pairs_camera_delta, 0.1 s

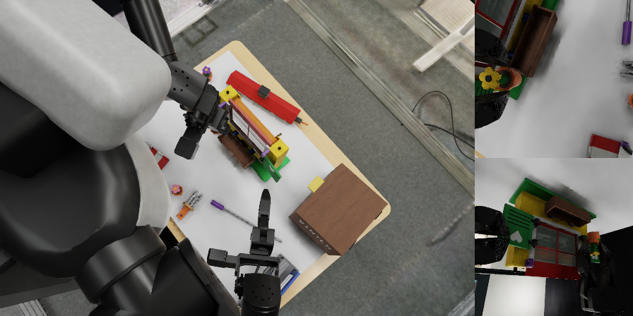R 76 95 977, 11 -82 56, 4 -56 -83, 0. L -64 -89 1072, 6 15 99, -90 -42 12, 35. Camera 1142, 0 -25 -97

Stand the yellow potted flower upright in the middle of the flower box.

R: position x=+0 y=+0 z=+0 | L: position x=+23 y=+19 z=+3 rotation rx=+0.0 ry=+0.7 rz=+3.0 grip=-7
